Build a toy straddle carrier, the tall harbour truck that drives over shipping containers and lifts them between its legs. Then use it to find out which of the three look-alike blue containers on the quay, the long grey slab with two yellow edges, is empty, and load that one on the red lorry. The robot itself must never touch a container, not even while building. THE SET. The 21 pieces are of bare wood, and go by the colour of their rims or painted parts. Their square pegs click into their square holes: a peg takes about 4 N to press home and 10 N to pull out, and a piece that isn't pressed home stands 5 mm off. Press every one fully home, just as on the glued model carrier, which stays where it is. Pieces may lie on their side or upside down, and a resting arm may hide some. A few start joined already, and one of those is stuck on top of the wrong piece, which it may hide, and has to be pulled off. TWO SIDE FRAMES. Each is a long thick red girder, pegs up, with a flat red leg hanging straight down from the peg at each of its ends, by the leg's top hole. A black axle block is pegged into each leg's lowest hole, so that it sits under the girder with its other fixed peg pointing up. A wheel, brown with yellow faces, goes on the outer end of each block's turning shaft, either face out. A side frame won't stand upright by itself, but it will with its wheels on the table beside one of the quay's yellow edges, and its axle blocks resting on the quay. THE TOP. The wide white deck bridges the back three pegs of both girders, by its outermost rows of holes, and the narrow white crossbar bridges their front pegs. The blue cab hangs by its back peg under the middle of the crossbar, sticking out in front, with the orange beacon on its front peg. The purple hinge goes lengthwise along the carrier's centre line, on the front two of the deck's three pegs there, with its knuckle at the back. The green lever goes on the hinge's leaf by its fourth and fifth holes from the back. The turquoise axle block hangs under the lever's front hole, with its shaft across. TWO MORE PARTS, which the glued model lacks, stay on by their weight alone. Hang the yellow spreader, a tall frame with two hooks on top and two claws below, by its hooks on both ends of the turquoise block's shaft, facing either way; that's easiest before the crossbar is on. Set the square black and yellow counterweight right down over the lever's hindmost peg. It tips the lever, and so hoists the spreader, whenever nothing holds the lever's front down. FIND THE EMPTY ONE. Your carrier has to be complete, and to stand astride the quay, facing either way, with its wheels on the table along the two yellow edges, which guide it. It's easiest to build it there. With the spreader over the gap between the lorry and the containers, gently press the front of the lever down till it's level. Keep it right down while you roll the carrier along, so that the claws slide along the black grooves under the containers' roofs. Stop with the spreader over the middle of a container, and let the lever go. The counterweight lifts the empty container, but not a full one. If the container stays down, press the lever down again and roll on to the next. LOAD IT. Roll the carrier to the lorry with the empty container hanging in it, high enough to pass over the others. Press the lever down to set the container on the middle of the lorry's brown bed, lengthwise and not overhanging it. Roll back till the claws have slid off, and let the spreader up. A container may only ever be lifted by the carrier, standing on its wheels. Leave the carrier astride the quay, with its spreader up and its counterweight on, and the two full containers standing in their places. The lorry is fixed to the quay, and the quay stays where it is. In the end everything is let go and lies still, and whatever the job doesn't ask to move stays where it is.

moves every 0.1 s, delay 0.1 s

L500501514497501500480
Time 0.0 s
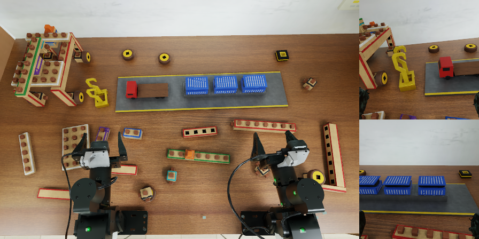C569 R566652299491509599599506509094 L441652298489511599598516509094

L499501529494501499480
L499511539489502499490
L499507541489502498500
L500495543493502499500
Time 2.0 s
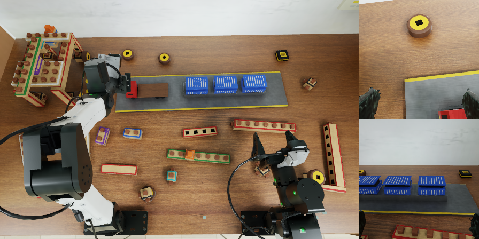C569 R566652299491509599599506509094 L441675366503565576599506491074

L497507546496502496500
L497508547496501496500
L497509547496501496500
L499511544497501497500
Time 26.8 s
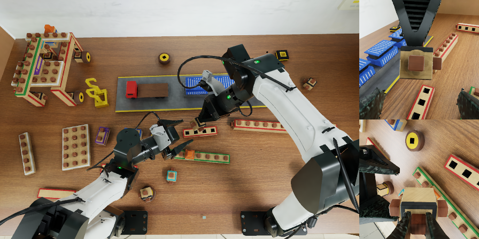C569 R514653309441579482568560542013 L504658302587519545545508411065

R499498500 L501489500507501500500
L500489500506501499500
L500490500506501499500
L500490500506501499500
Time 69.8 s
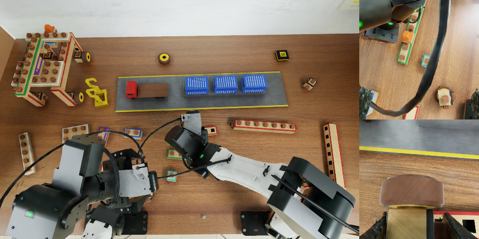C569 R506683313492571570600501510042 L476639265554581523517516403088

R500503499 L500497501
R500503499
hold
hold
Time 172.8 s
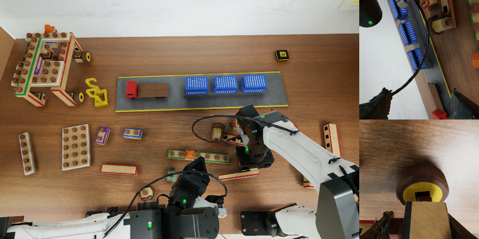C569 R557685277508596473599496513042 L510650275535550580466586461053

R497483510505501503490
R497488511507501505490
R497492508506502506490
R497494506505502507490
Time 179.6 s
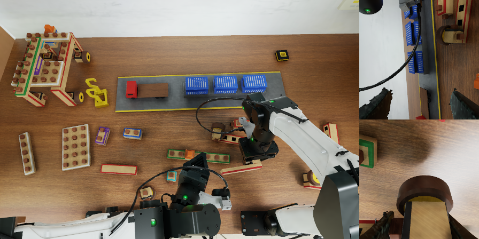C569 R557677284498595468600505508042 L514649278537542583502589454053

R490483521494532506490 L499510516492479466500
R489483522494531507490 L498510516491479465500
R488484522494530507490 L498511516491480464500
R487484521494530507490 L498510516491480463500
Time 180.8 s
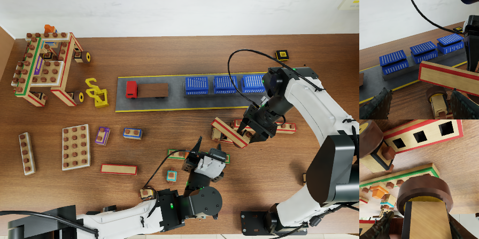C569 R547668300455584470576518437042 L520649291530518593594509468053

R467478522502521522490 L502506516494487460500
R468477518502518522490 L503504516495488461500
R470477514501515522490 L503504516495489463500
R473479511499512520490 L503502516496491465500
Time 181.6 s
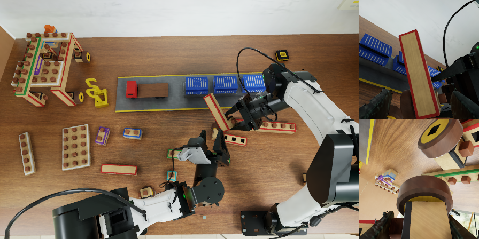C569 R535664311427568489547539421042 L523650300521506598578438488053

R493491499499502506490 L505503519498496479500
R493491499500501505490 L505502523499497486500
R494491499500501505490 L507503526499499492500
R495492499500501504490 L505502518499501496500
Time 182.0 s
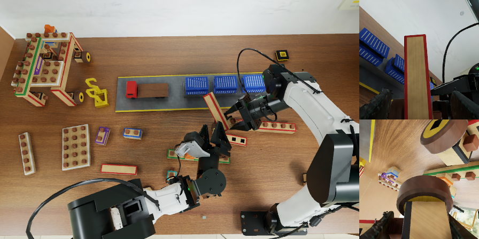C569 R534664311425565489545539419042 L523651306515504599565424493053

R496494499 L503501508500503498500
R498495500 L503501502500503499500
R499496500 L503501501
R500496500 L502503501
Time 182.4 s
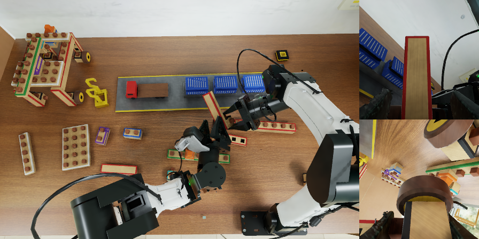C569 R533663311423563489543539419042 L523650309515503599562422493053

R500497500 L502503501
L502503501
L502503501
L501503502
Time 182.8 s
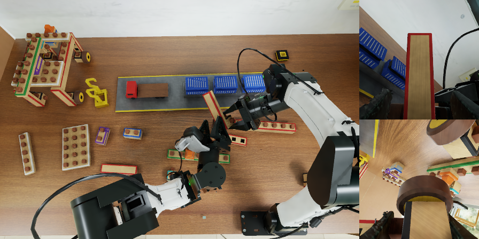C569 R533662311423563490543540419042 L523650309516503599562422493053

L500502501
L500503501
L500503500
L500503500
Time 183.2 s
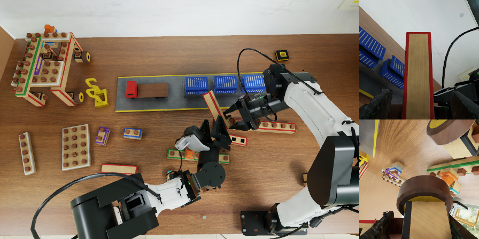C569 R533662311423563490543540419042 L524650309517503599562422492053

L499503500
L499502500
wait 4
L500501504499500500500
L501500507498500499500
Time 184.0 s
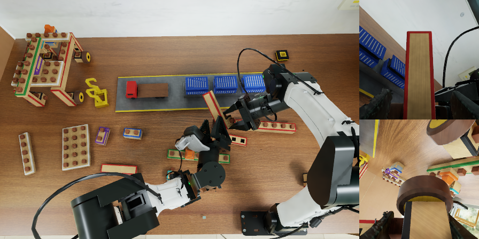C569 R533662311423563490543540419042 L524651309517504599562422492053

L501499509
L503494509498500496500
L505492512499500496500
L507488515501500495500
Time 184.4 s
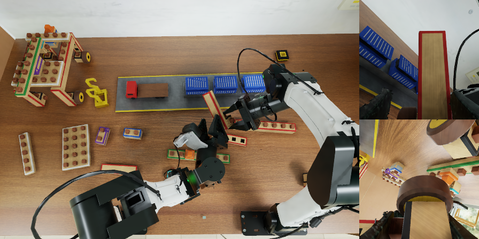C569 R533662311423563490543540419042 L522654311515508599565424496053

L508487517502501495500
L508491517501501497500
L509491514501501497500
L509489513502501497500
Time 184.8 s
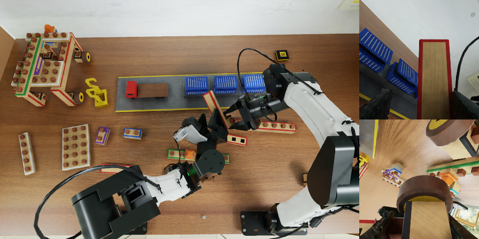C569 R533662311423563490543540419042 L522653316515508599563422497053

L507491509
L507491505
L507490503
L506490503
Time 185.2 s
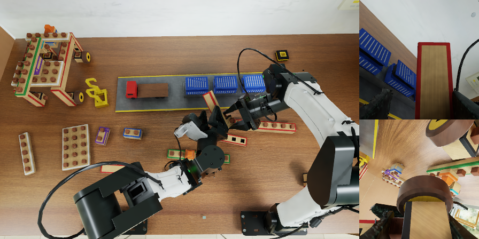C569 R533662311423563490543540419042 L522653318515508599563422496053

L506490503
L506490503
L505492502
L503495501
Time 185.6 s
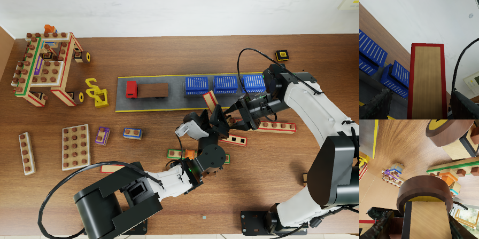C569 R533662311423563490543540419042 L524651319515506599561421496053

L501498501
hold
L500500500500500501460
L500499500500500501460
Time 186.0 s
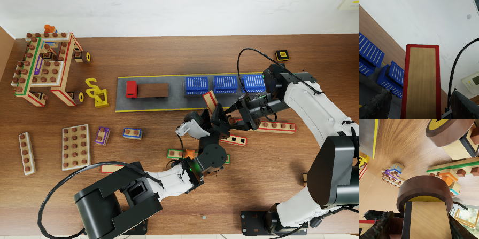C569 R533662311423563490543540419042 L524651319516506599561421495043

L500500500500500501468
L500500500500500500470
L500500500500500500470
L500500500500500500470
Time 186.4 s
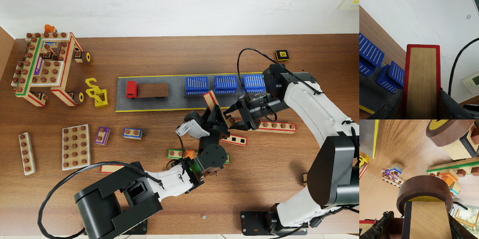C569 R533662311423563490543540419042 L524651319516506599561421495030

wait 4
R500500500500500500508
hold
R500500500500500500523
R500500500500500500523
R501501500500500499512
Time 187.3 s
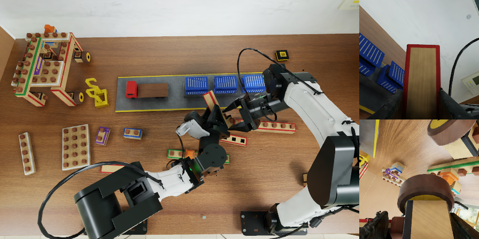C569 R532662311422562490543541419064 L524651319516506599561421495030

R501502499
R501502499
R502502499
R512492503
R522481506501501498500
R528478509503500498500
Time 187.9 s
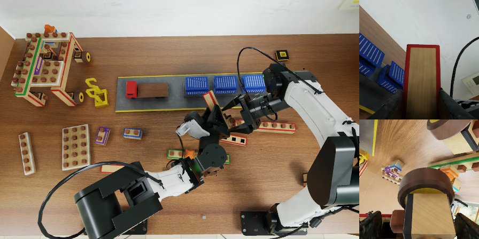C569 R533659311423563489543539419065 L524651319516506599561421495030

R531482509503500499500
R527488507
R525494506
R517504502 L491502497498501506490
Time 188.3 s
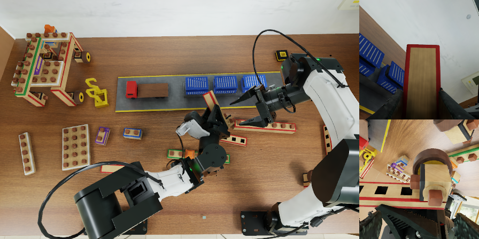C569 R541650313423563492543542420065 L524651319516506599561421495030

R511512499497499499500 L482504493496503513490
R506513498496500499500 L473504490494505519490
R505513498495500499500 L468499489495506522490
R505512499494501500500 L468500489494507525490
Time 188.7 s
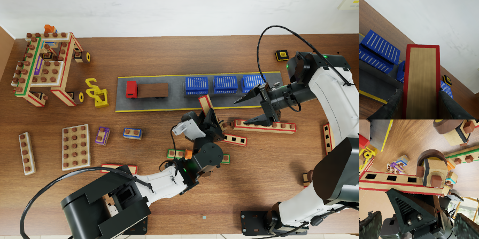C569 R543649313423563492544544421065 L519655317517516597573432499030

R505512499494501500500 L468505487492509528490
R505512499495501500500 L468508487490510528490
R505511499495501500500 L469507487490510526490
R504509499496501500500 L473505489491510523490
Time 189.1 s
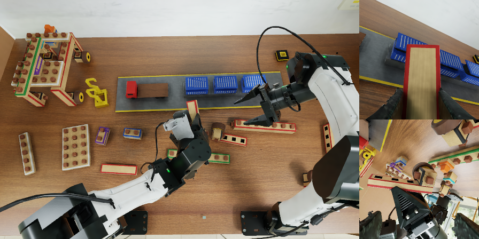C569 R543650313423563491544542421065 L508658314516534593591458500030

R503507498497501499500 L476503491491510521490
R502505498 L475508490489511521490
R501503497 L474510490488511521490
R500502499 L474510491487511520490
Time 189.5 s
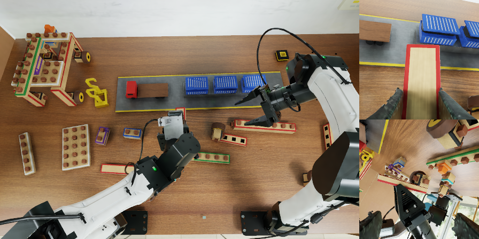C569 R544651313423563490544540420065 L497664310512553584599484496030

L475510492486511519490
L476514492484511518490
L476519492483510517490
L478519492484509514490
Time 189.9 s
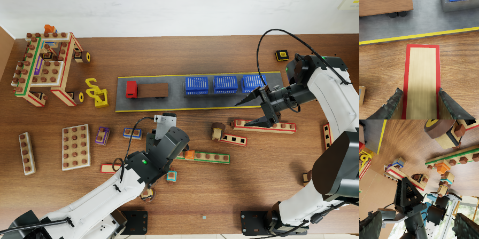C569 R544652312423563489544540419065 L485673305502575566599508488030

L480519493484508512490
L484518494486507509490
L486516496488506507490
L487519495489505505490
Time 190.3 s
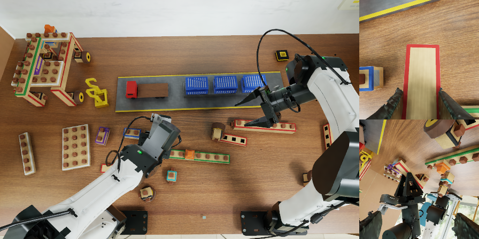C569 R544652312423563489544539419065 L478680303496585553597516481030

L487523493490504505490
L491524493493504504490
L494526494496503503490
L495522493498502502490
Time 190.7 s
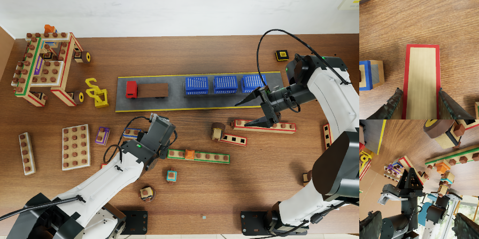C569 R544652312423563489543539419065 L476686302496589546596517476030

L493518491497501503490
L495508495499500502490
L497503499500500501490
L497503499
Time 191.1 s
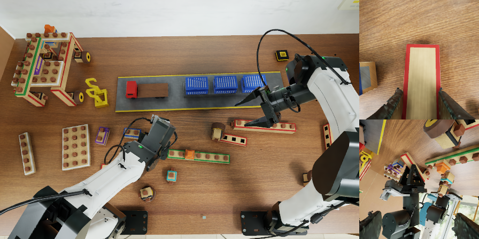C569 R544652312423563489543539419065 L476688302496589545596517476030

L497503498
L497503498
L497503498
L497503498
L497503498
L497503498
L497503498
L496503498
L497503498
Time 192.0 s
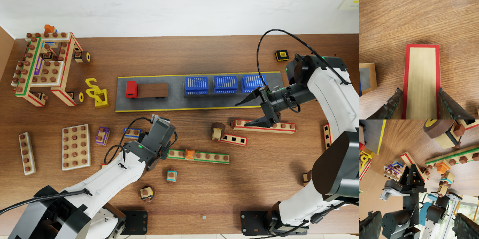C569 R544652312423563489543539419065 L476688302496589546596517476030

L497503497
L497503497
L497503497
L498500499500500501508
L500497500500500500500
L500497500500500500536
